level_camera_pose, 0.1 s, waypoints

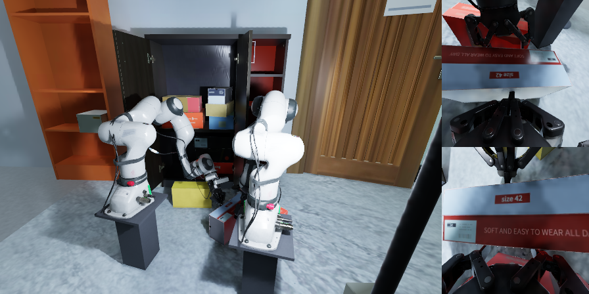R 117 794 1015, -28 96 -2, 62 20 76, 90. L 11 785 1096, 35 77 -53, -71 -16 -69, 1. Camera 921, 0 33 94, 100 -1 0
R529699504472596498562520576090 L503696524535577447429484431001

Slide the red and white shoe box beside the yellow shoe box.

R526697507472596499562519576090 L505695521535577446429484432000
